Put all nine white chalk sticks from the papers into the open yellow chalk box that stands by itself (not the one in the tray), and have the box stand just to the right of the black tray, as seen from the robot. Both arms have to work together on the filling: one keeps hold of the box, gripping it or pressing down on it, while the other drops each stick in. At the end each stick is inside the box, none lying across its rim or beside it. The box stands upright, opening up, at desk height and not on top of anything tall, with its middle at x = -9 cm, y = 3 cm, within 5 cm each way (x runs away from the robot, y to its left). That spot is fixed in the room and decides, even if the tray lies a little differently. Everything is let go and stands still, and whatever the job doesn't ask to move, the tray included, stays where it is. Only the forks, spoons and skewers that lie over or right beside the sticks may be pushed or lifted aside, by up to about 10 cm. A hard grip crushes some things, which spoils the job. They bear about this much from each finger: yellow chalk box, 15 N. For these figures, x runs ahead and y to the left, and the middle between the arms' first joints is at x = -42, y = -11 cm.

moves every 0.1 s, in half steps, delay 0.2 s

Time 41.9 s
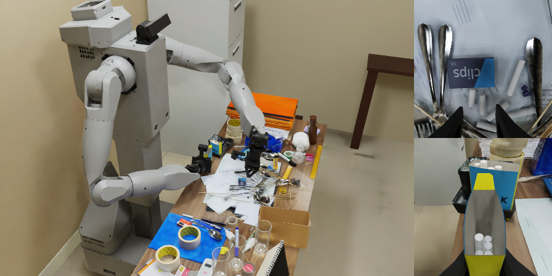C534 R503819667532529590594500467026e393782564 L552814629483598502512501599032e530734728

L496522499
L497520499
L501514496500502500500
L501512496
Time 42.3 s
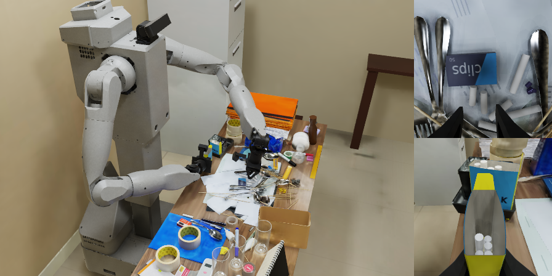C534 R503819667532529590594500467026e393782564 L553817628483599502513501599032e529737727

L501508496
L499504498
hold
hold
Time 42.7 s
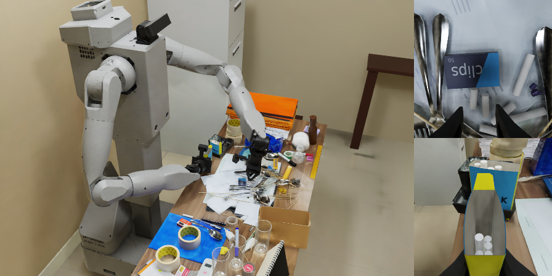C534 R503819667532529590594500467026e393782564 L553819628483599502514500599032e529737726

hold
L502502499
L506506500
L504514501
L500520500
L497520499
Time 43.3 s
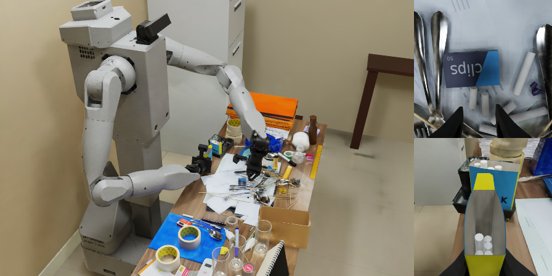C534 R503819667532529590594500467026e393782564 L554820628483599502514501599032e528738726

L497520499
L499516498e490518495
L499514498e490518495
L494518500
